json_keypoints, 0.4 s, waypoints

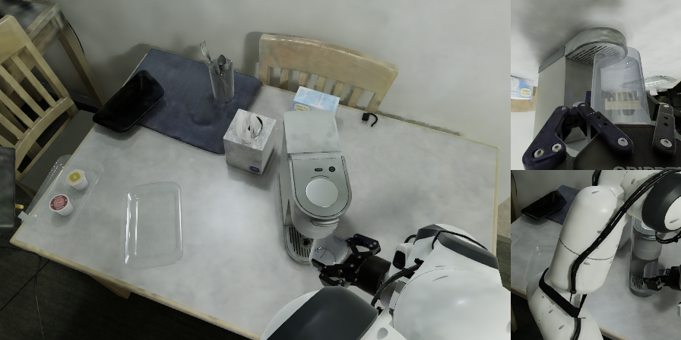R 467 -75 123, 37 75 -54, -89 46 3, 73. Camera 157 -8 946, 49 15 -86, 29 -96 0
{"arm": {"points": [422.1, -165.8, 187.8, 508.1, -96.8, 121.4, 425.5, -54.1, 124.0]}}

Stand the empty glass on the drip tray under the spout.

{"arm": {"points": [452.2, -137.8, 175.6, 523.4, -61.8, 110.3, 477.0, -36.6, 110.5]}}
